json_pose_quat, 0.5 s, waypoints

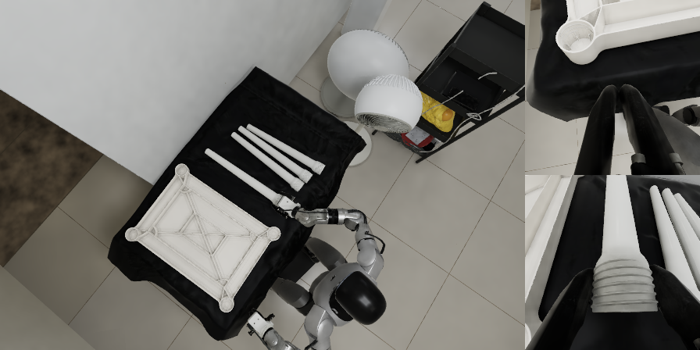R 403 -82 94, 84 11 -54, 21 -97 12, 50. L 143 306 63, 72 5 -69, 4 -100 -3, 0. Camera 279 118 1455, 18 -16 -97, -68 -73 0
{"right": {"position": [0.403, -0.082, 0.094], "rotation": [0.004, 0.868, 0.122, 0.481], "gripper": 0.050}, "left": {"position": [0.143, 0.306, 0.063], "rotation": [0.020, -0.919, -0.011, -0.394], "gripper": 0.000}}

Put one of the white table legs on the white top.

{"right": {"position": [0.365, 0.040, 0.091], "rotation": [-0.177, 0.824, 0.312, 0.438], "gripper": 0.007}, "left": {"position": [0.143, 0.306, 0.062], "rotation": [0.020, -0.919, -0.012, -0.393]}}
